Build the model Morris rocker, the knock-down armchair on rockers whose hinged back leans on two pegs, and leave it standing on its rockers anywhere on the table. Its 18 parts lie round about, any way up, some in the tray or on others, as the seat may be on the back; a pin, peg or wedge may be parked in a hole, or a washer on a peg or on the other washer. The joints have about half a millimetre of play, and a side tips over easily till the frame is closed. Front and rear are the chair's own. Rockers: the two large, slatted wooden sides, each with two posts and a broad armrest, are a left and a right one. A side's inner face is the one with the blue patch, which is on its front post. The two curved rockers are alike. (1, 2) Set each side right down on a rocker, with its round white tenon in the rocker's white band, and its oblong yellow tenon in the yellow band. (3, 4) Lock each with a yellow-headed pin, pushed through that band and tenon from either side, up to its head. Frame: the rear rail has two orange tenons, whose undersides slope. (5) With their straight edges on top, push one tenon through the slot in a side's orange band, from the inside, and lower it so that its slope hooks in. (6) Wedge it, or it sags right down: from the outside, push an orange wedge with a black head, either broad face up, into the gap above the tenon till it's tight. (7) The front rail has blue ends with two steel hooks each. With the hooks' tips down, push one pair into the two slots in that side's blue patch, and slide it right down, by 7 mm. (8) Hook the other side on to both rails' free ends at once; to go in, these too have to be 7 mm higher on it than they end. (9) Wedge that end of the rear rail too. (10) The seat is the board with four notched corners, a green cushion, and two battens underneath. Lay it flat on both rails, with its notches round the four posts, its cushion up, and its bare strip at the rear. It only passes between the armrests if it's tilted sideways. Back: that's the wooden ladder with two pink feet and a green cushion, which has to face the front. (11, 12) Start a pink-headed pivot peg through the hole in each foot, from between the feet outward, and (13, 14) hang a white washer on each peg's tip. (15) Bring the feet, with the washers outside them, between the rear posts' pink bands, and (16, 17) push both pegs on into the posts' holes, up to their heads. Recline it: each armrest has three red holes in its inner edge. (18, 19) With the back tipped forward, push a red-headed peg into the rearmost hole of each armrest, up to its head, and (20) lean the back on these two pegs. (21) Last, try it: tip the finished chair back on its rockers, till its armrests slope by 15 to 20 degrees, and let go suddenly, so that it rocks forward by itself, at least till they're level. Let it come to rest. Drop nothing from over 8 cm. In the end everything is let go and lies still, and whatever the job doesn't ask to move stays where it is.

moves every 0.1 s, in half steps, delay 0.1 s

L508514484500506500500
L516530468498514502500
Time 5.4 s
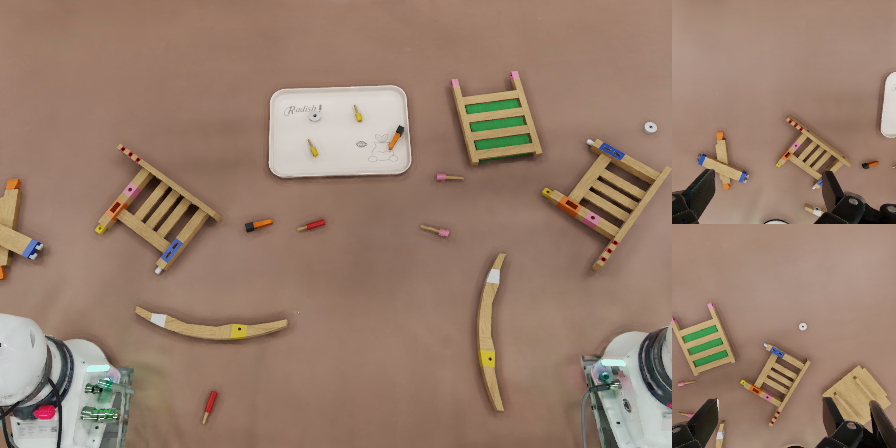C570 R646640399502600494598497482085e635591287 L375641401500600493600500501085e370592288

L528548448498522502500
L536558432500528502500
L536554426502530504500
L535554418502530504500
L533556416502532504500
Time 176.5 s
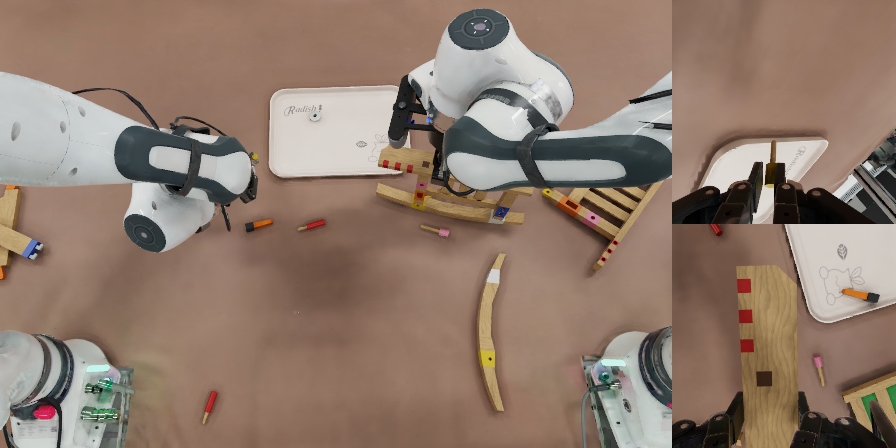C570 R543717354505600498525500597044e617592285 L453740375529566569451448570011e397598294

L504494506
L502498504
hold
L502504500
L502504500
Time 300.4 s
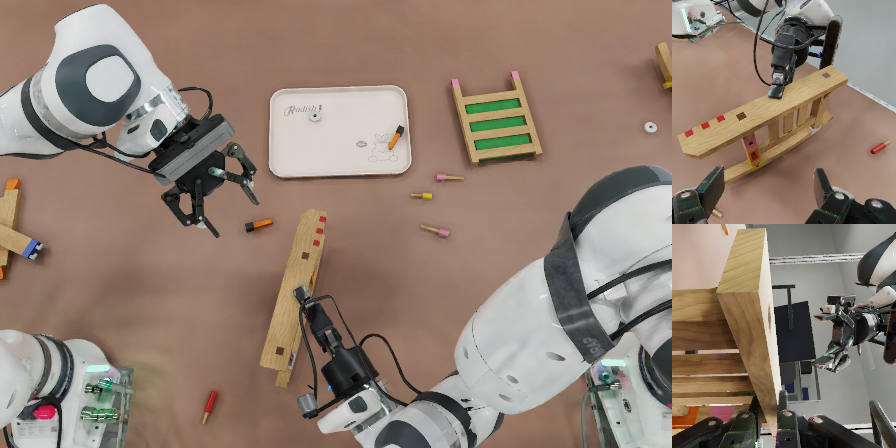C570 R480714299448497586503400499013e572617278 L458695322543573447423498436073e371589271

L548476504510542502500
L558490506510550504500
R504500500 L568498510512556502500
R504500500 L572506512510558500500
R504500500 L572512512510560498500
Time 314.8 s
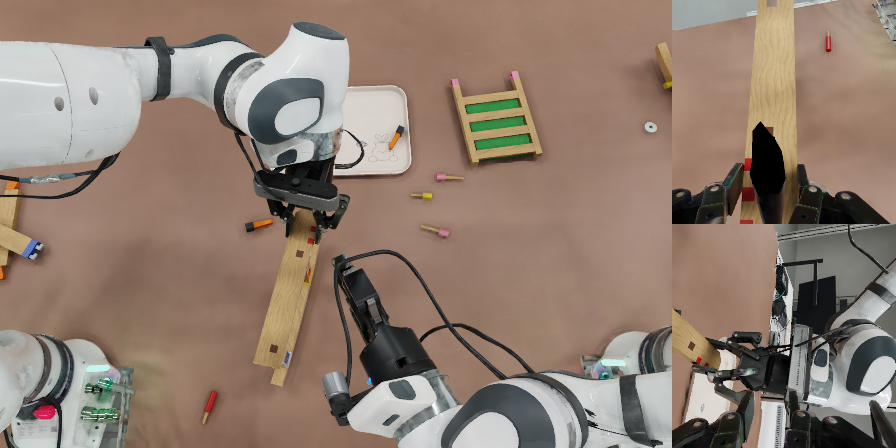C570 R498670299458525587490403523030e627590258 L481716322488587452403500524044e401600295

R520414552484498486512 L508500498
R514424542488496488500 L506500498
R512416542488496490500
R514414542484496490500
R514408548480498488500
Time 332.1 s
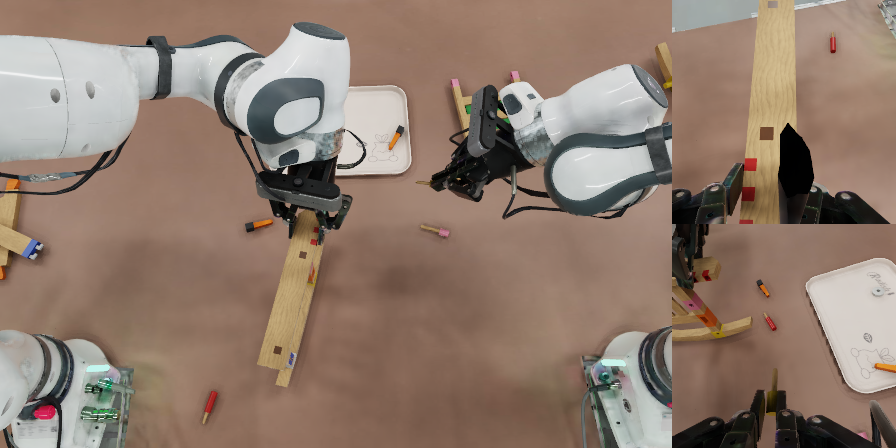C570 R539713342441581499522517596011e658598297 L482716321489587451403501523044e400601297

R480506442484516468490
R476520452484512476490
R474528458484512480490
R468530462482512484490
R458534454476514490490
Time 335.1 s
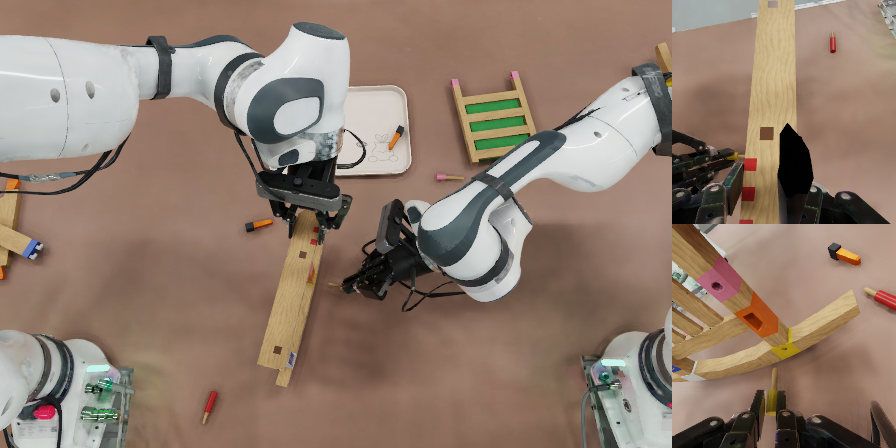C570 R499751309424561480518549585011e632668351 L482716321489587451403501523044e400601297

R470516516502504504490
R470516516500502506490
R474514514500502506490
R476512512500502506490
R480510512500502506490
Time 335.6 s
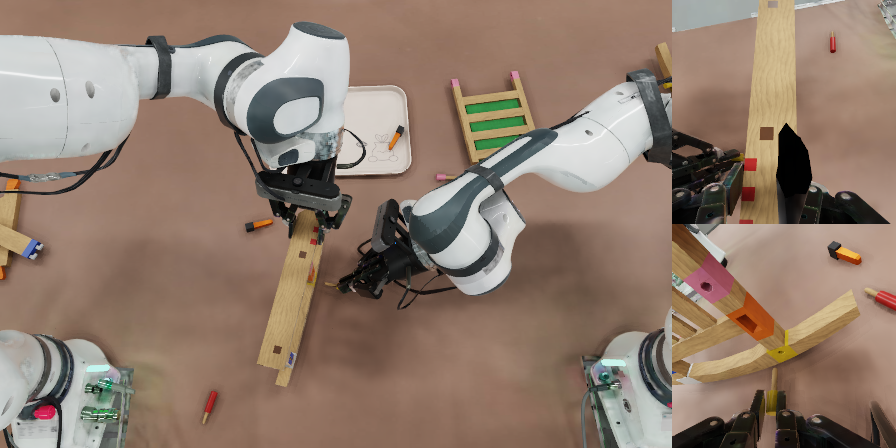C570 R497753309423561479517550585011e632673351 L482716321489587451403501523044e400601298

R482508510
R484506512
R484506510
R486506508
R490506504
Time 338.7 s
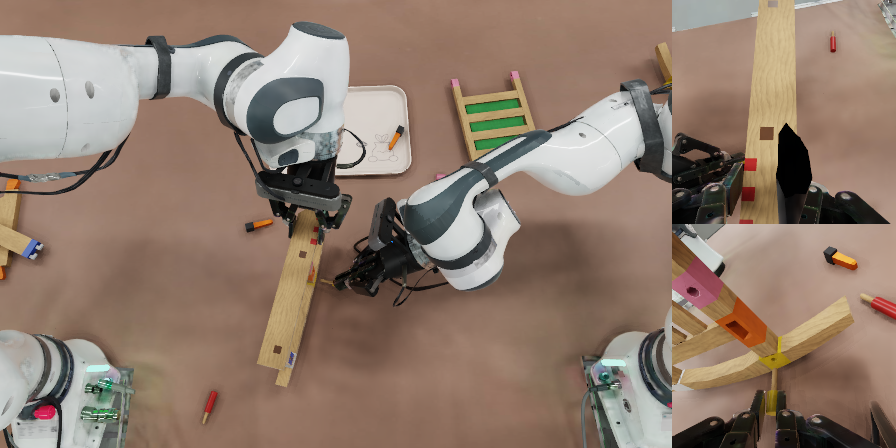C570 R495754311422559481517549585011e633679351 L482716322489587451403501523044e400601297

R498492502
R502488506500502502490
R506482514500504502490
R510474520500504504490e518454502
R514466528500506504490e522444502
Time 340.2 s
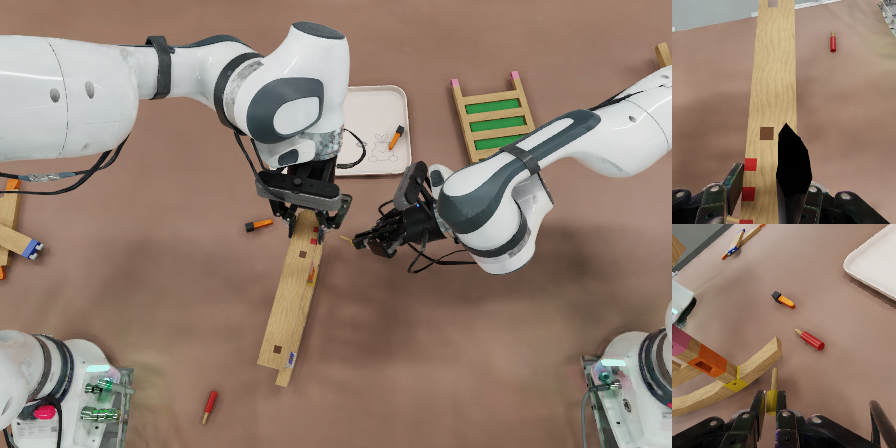C570 R506742332419559498532548582011e646663349 L482716322489587451403501523044e400601297

R526422548498506514490
R522420552498506516490
R520418554498506516490
R520420552498506516490e562450470
R518422554498506516490e558448468
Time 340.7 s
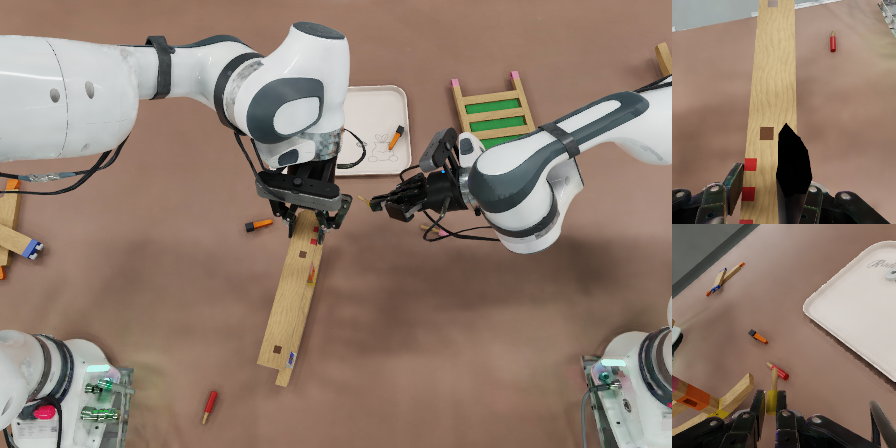C570 R515731348417555509541548578011e658655346 L482716322489587452403501523044e400601297

R518424552500504516490
R516426548500504514490
R510434538500502512490
R504440530500500512490
R492456508498494510490
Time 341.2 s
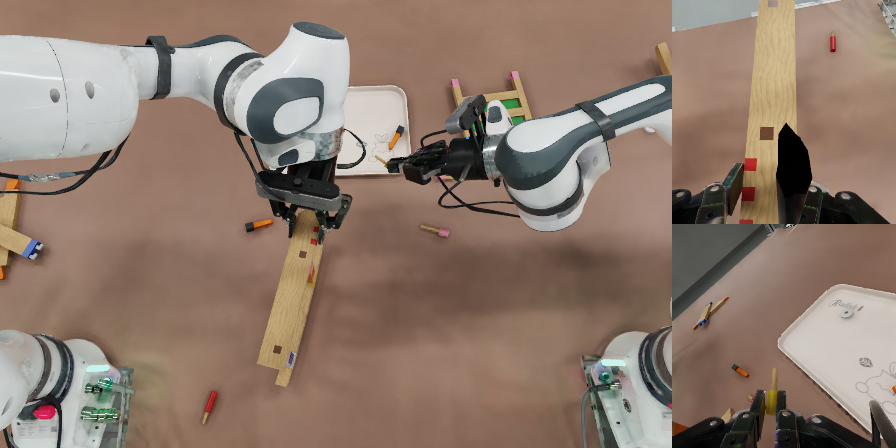C570 R522722361417552519547549573011e666649341 L482716322489587452403501523044e400601297

R482468492498490510490e510478488
R476476482498488508490
R474480478498486508490
R476486478498486506490
R476488480498486506490
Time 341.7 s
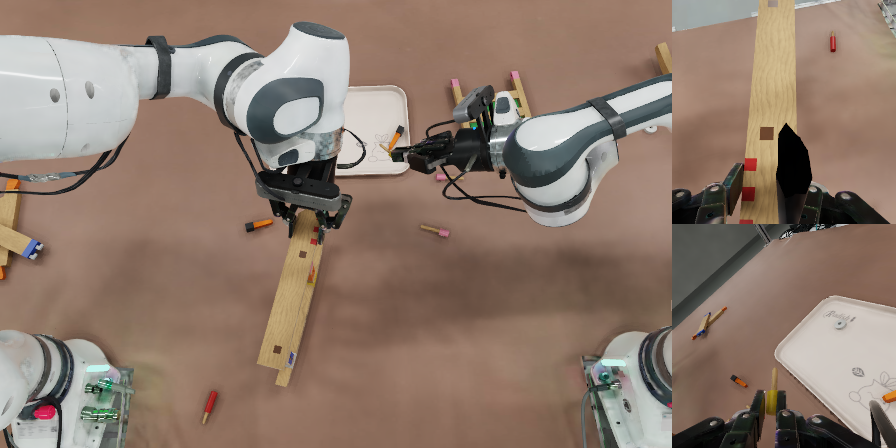C570 R522719362416550520547550573011e668646339 L482716322489587452403501523044e400601297

R480490486498488506490
R486494490498492504490
R492498496
R496498502
R496498504
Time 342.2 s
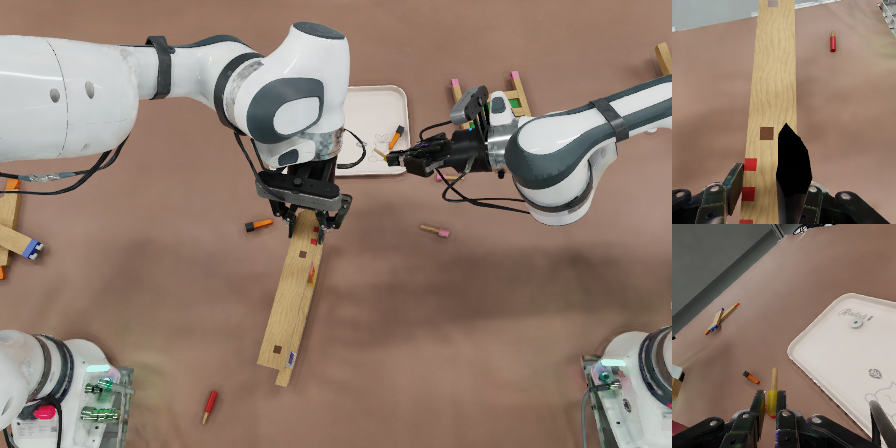C570 R520718360414549515542552575011e668645339 L482716322489587452403501523044e400601297

R496498504
R496498504
R496498504
R496498504
R496498504
R496500502
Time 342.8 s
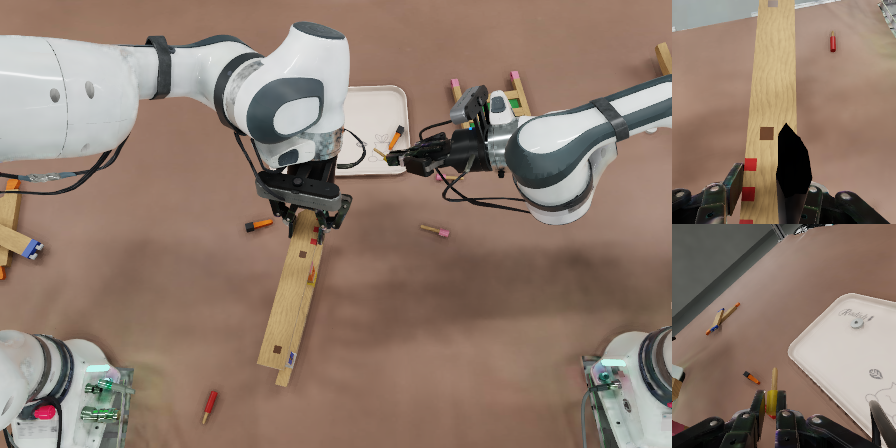C570 R520718360414548515542552574011e668645339 L482716322489587452403501523044e400601297

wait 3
R498496502e500500500
R504482508504500500490e506490492
R510460518506500500490e516472480
R522434526512498500490e528450464
R538410532516496498490e542424442
R554398530520494496490e551400418
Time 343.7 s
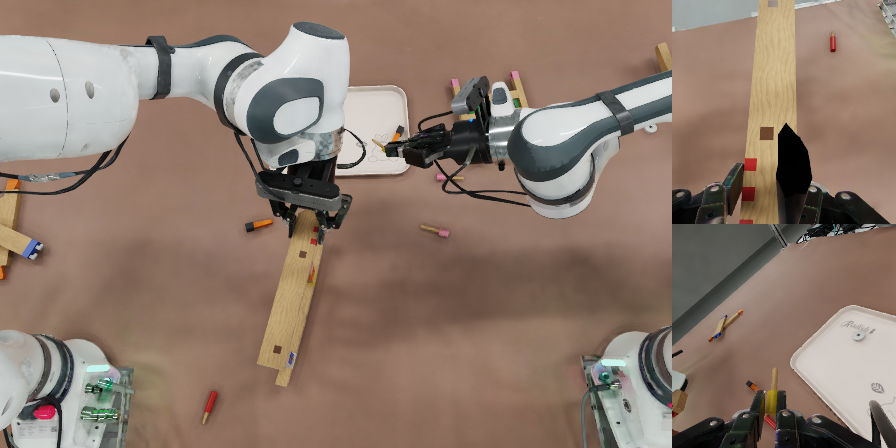C570 R520710364412545517541551576011e671641335 L482716322489587452403501523044e400601297

R564390524522494492490e551380396
R568394508524492488490e541366378
R566406484526490482490e527358362
R562424460526486478490e509354348
R554452440522486474490e487354340
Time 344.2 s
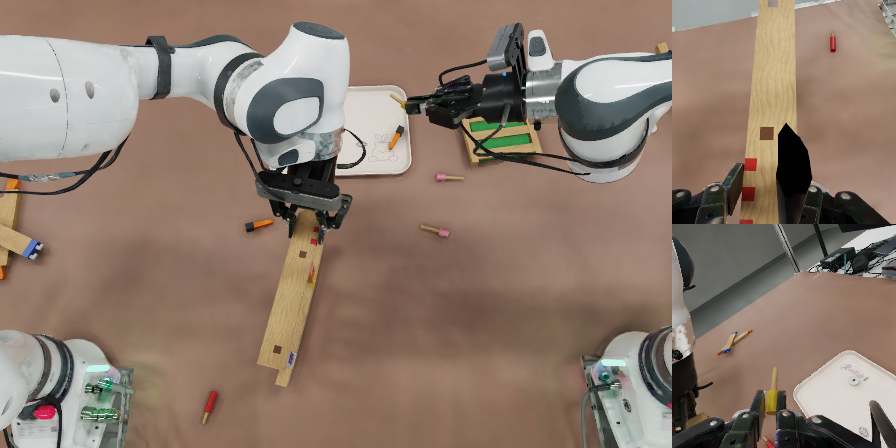C570 R528684368411542518535538585011e678623317 L482716322489587452403501523044e400601297

R544478426520486472490e461358334
R531502418520482470490e435364334
R517526412518482470490e411374337
R511564408510482468490e389388349
R505598406504482468490e371404367
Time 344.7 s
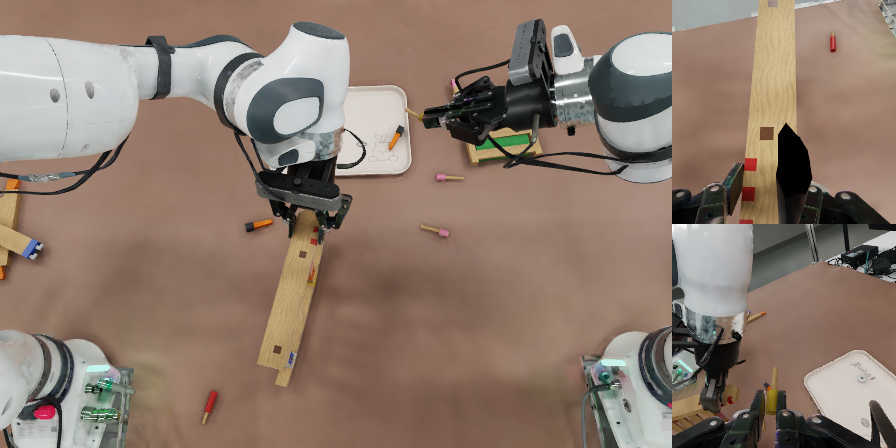C570 R531679352415551512528526592011e671603292 L482716322489587452403501523044e400601297

R501622408498484470490e359422389
R499634412494486476490e353440413
R497638416490488480490e354454437
R497638420486490486490e360468459
R494630426484492492490e370480477
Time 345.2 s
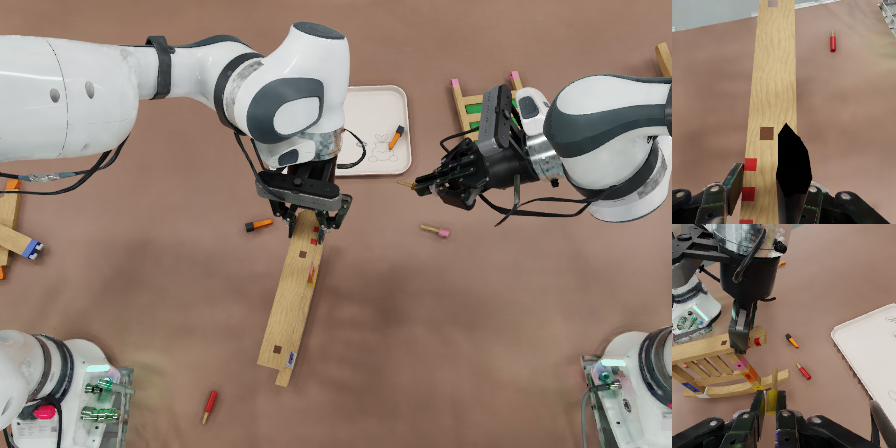C570 R529700332423563498521529593011e649591275 L482716322489587452403501523044e400601297

R494618432482496496490e382490493
R496602440484498500490e398496503
R496586450484500502490e416500509
R496568460488502506490e434502512
R498548472492504506490e452504512
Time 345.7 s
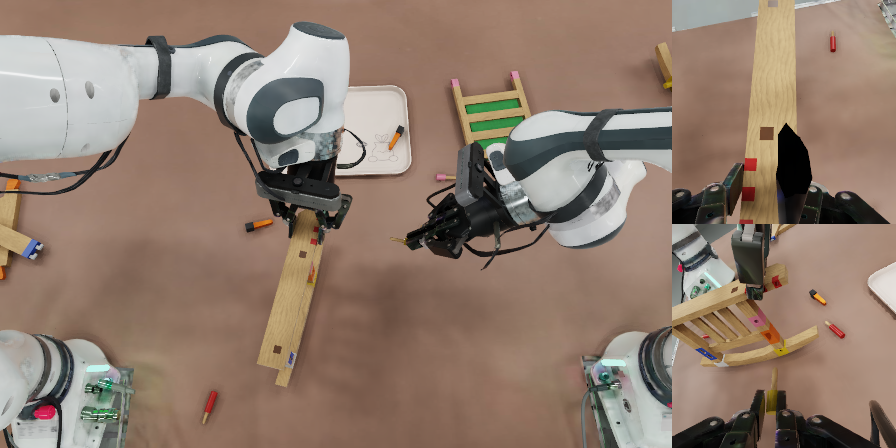C570 R527720318425565486518541589011e630589274 L482716322489587452403501523044e400601297

R500530486496504506490e470502508
R502514498500504506490e486502504
R502502506504506506490
R502498512506506506490
R502498510506506506490
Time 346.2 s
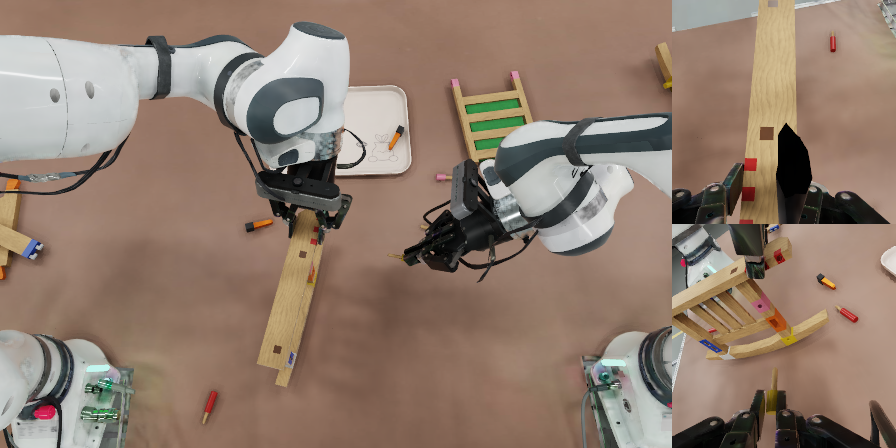C570 R526724315425564483518544588011e625589275 L482716322489587452403501523044e400601297

R504498510506504506490
R504498510506504506490
R506498510504504504490
R506500504
hold
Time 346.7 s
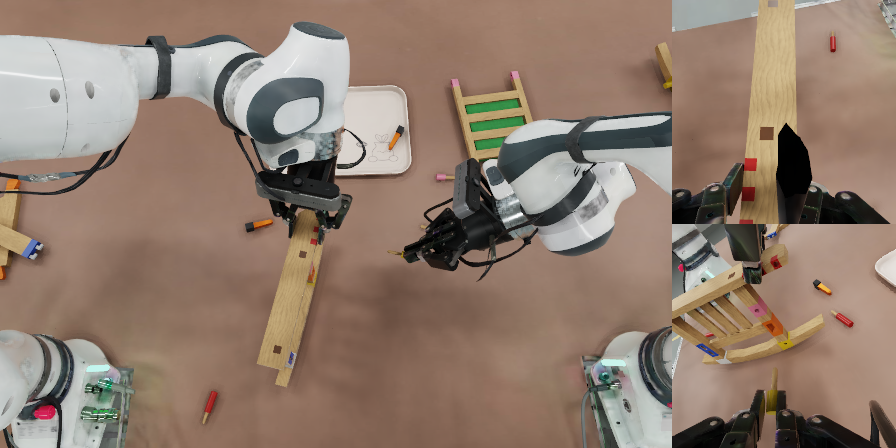C570 R527724316423563486519543588011e625589275 L482716322489587452403501523044e400601297

hold
R500496498
R498496498
R500496500
R500496500
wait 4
R488508498
R476518494
R454538488
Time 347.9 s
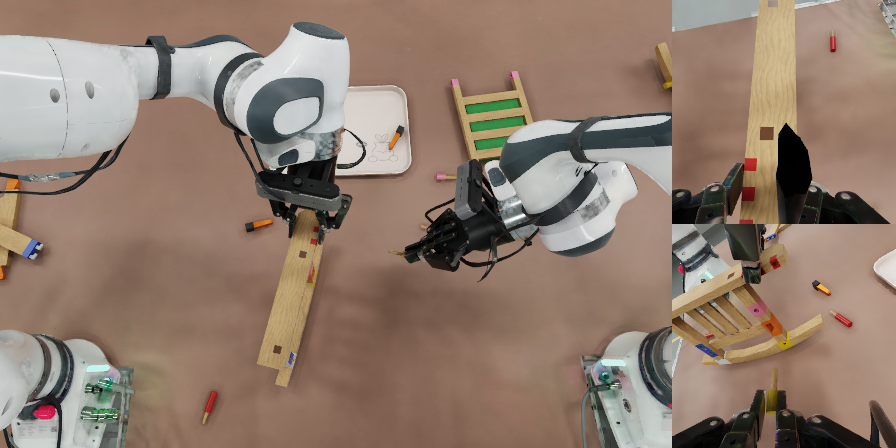C570 R526724316422562487519543588011e623590276 L482716322489587452403501523044e400601297

R436560484
R422580483
R412596483498496494490
R426586490498496494490
R426590492498496494490
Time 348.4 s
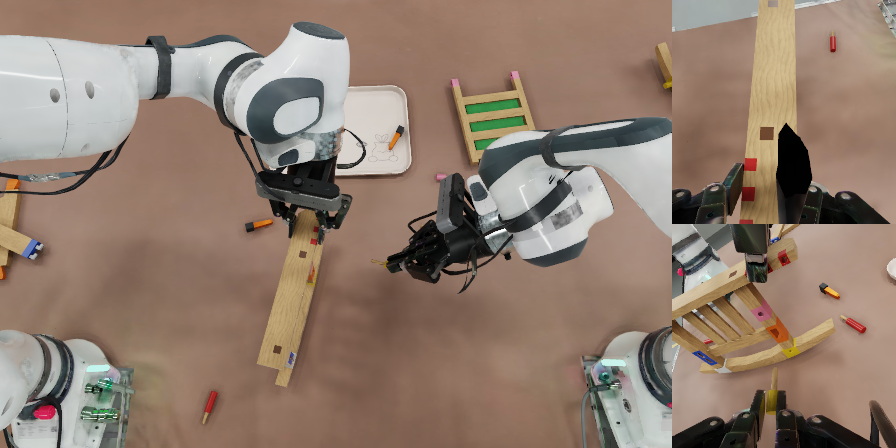C570 R517730312421560487518543588011e615592280 L482716322489587452403501523044e400601297

R424588492500498494490
R436574494
R434576490500498494490
R436576490500498494490
R448566492502498494490
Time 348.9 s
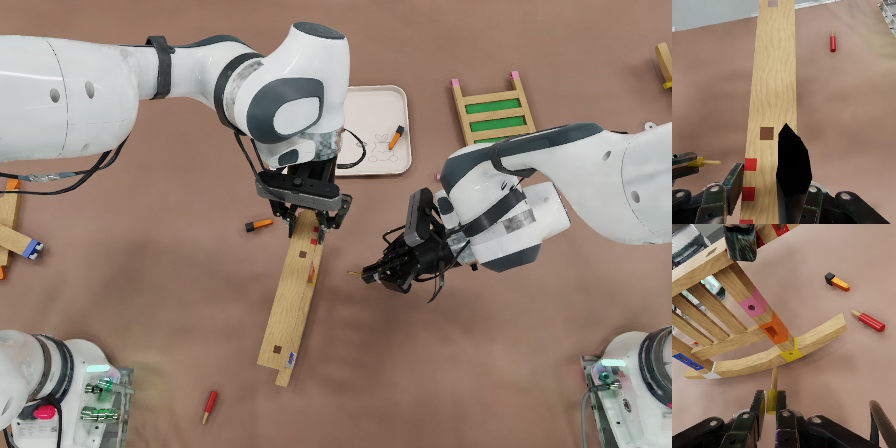C570 R507739310421560486518544588011e602597287 L482716322489587452403501523044e400601297

R454564494502498494490
R460562496502500494490
R466556500502500494490
R470552502502500494490
R472550502500498492490
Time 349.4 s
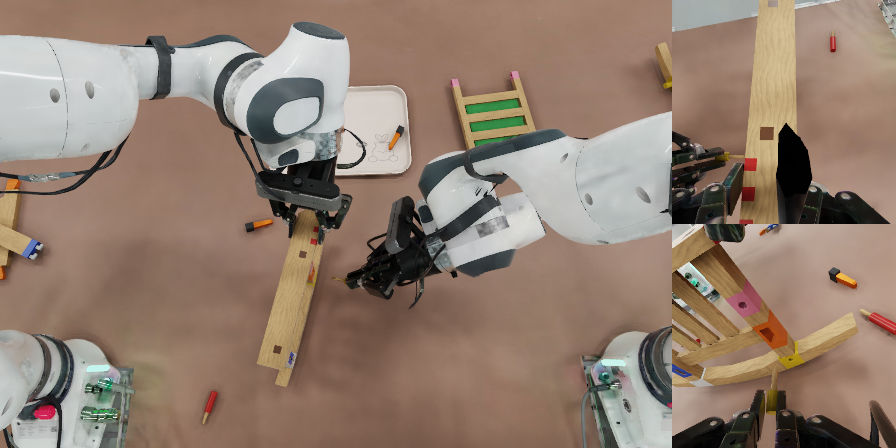C570 R501745310421560486518544588011e595602290 L482716322489587452403501523044e400601297

R474548504500498494490
R476548502502498492490
R478550502502498492490
R482546500502498492490
R482546500502498492490
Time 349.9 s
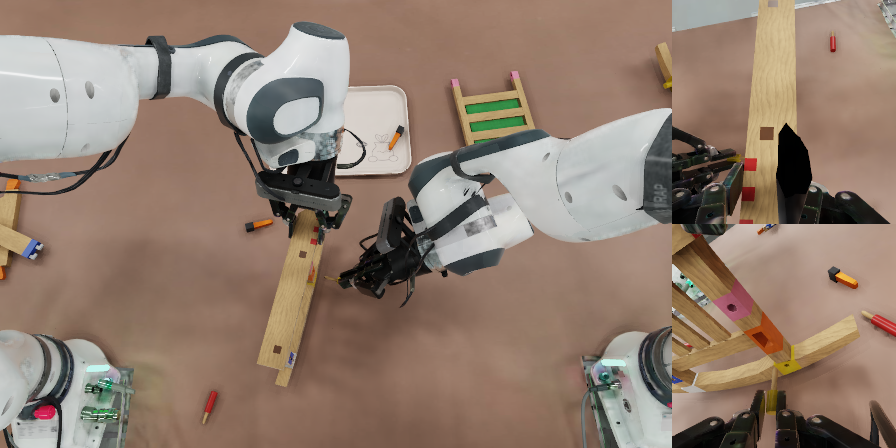C570 R497747310421560486518544588011e592604292 L482716322489587452403501523044e400601297

R482548500502500492490
R486544500502500492490
R488544500502498492490
R488544500502498492490
R490542500502498492490
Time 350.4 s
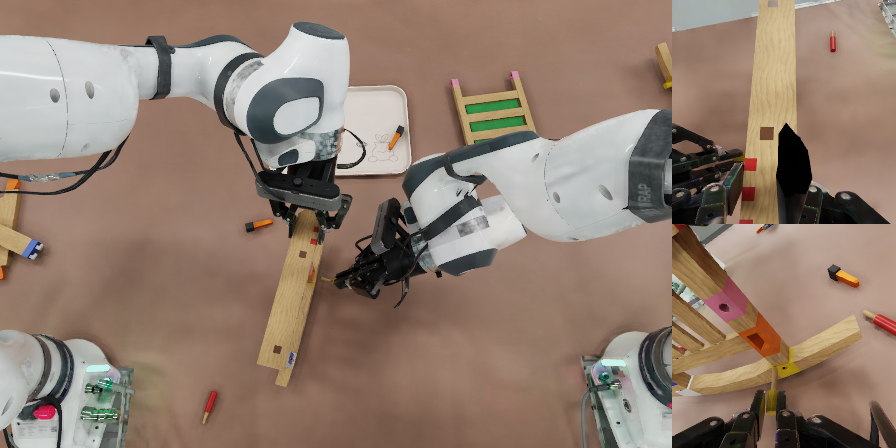C570 R496749311421560486518544588011e590606293 L482716322489587452403501523044e400601297

R492540500502498492490
R494538498502498492490
R496536498502498492490
R496536498502498492490
R496534498502498492490
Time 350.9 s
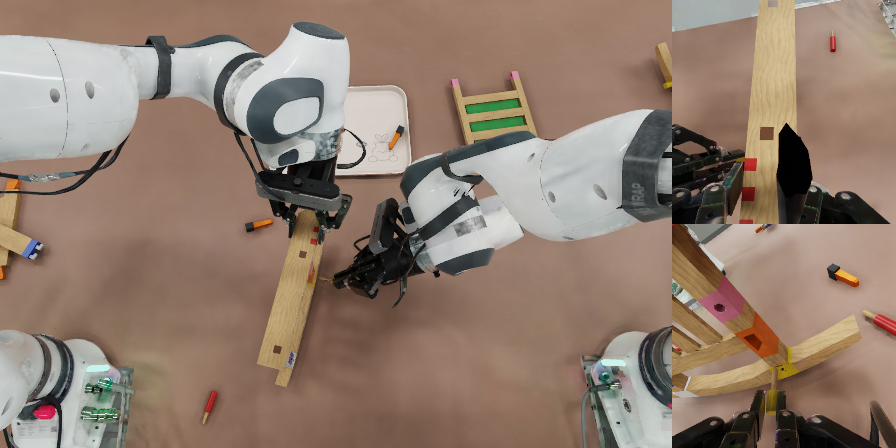C570 R495749311421560486518544588011e589607294 L482716322489587452403501523044e400601297

R496532498502498494490
R496526500
R498516504
R502504508
R502496508
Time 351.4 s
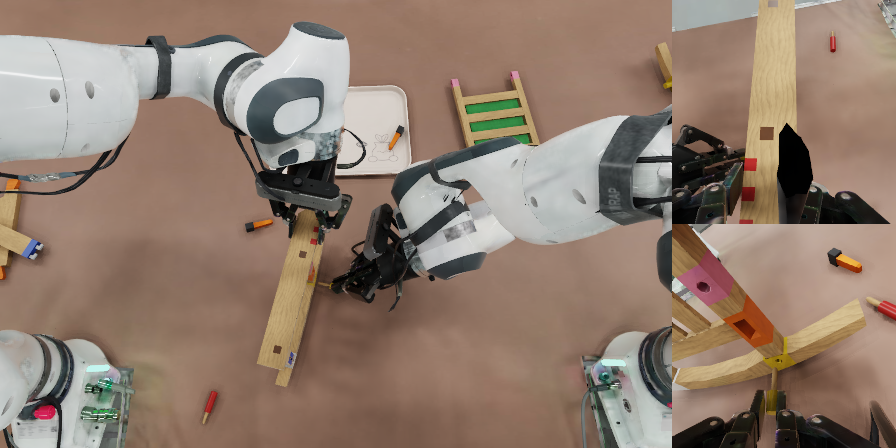C570 R494755310423562485518543588011e586609294 L482716322489587452403501523044e400601297

R502490504
R502490500
R502490496
R502490496
R502490496
R504490498
R504490498
R504492498
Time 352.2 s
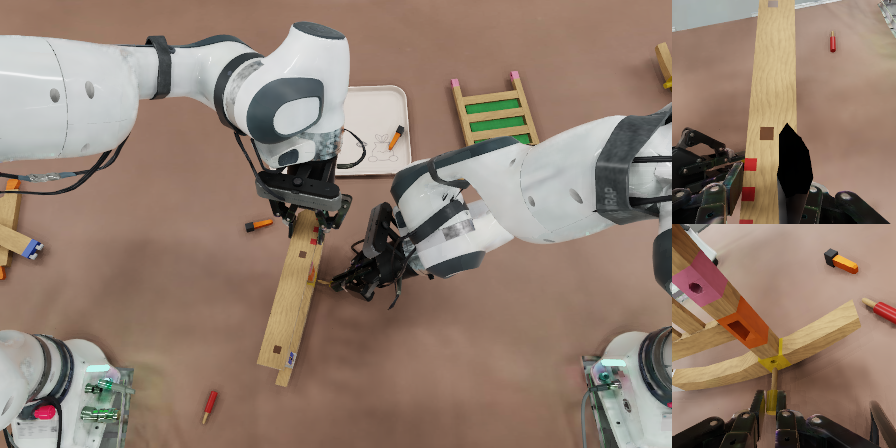C570 R494754311423562486519543588011e586609294 L482716322489587452403501523044e400601297

R504494498
R506496498
R508498496
R508500496
R506500498
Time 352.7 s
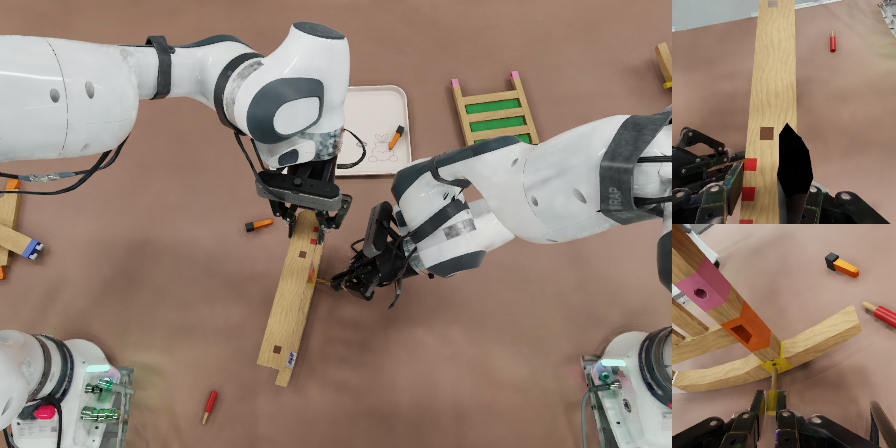C570 R494754311423562486519543588011e586609294 L482716322489587452403501523044e400601297

hold
hold
hold
hold
Re500500500
R500500500e500500500
Re500500500
Re500500500
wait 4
R498500500
R496500502
R494500502
R492500504500500498490
R490500504
R488502504
R488502504
R486504504
R486504502
R486504502
R484504500
R484504500
R484502502
R484500504
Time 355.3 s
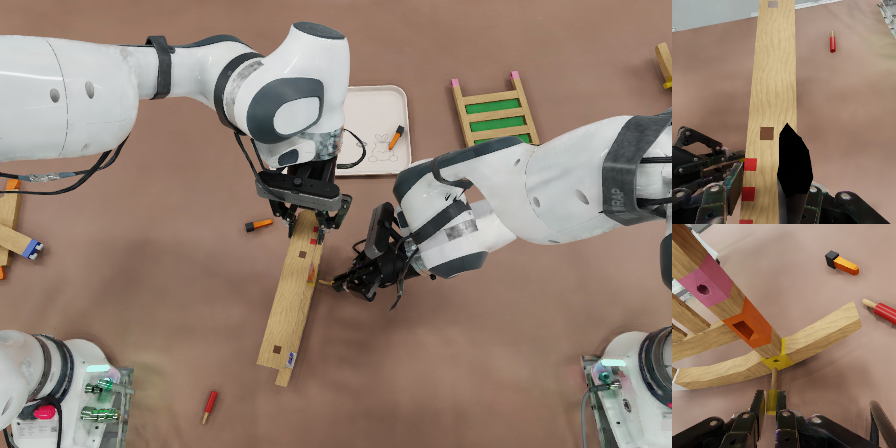C570 R495753310423562486518543588011e586608294 L482716321489587452403501523044e400601297

R484500506
R486498508
R486500508
R486500508
R486502510
R488504510
R488506508
R488508508
R486508506
R486510504
R486510504
R484510502
R484508502
R484506502
R484506504
R484504506
R484504506
R484504506
R484506506
R482508506
R482508506
R482510506
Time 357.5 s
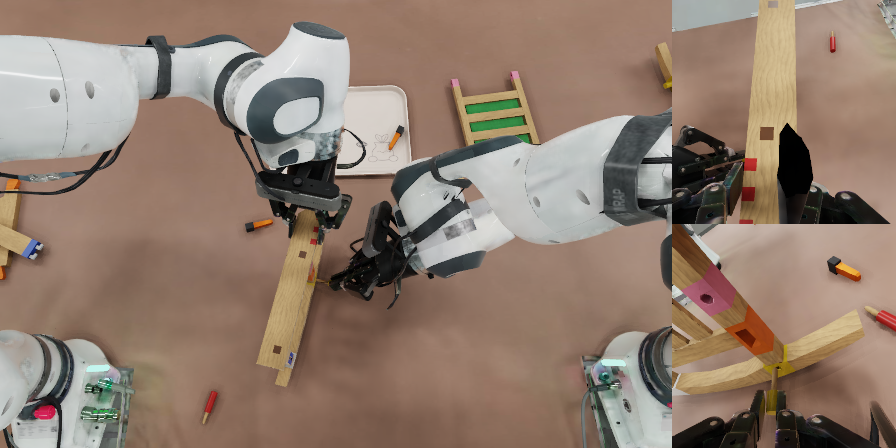C570 R493752311423562486518543589011e586608294 L482716322489587452403501523044e400601297

R484510506
R486512506
R486512504
R486512504
R488512504
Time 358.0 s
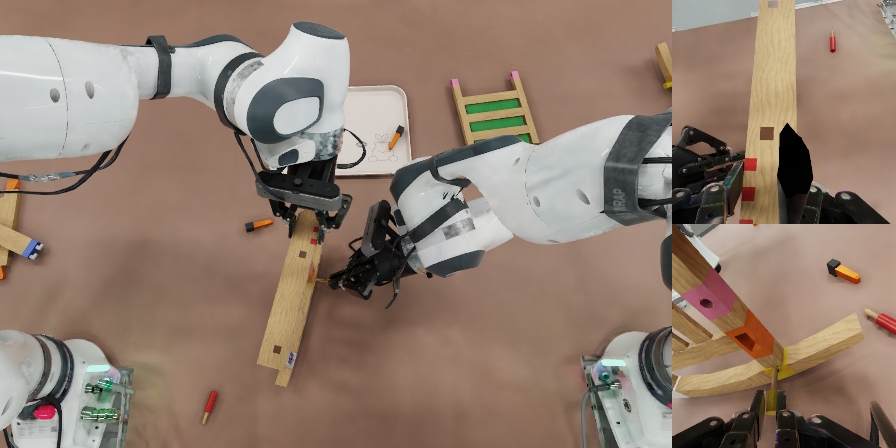C570 R493752311423562486519543589011e586608294 L482716322489587452403501523044e400601297

R488512502
R488512502
R490512502
R492510502 L504502498
R496508500 L506500498
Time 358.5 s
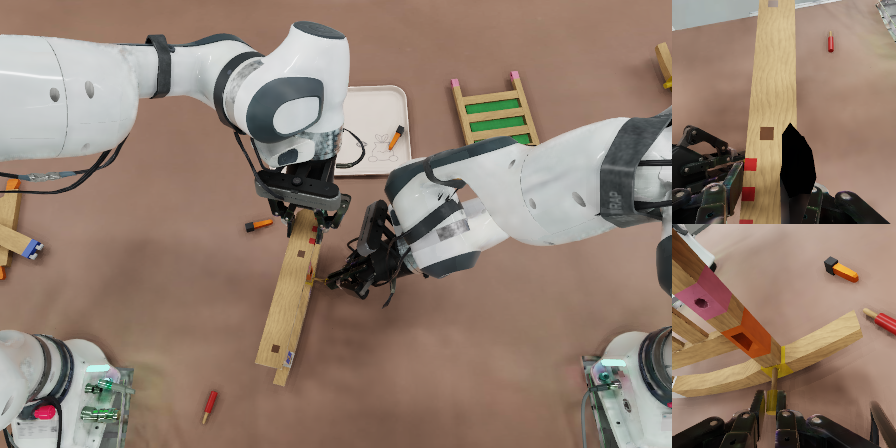C570 R492753312424563487520543588011e585609294 L481716322488587452403500523044e400601298

R496504500 L506500496
L506500496
R508498498 L506500496
R512498496 L504500496
R512498496 L504500496
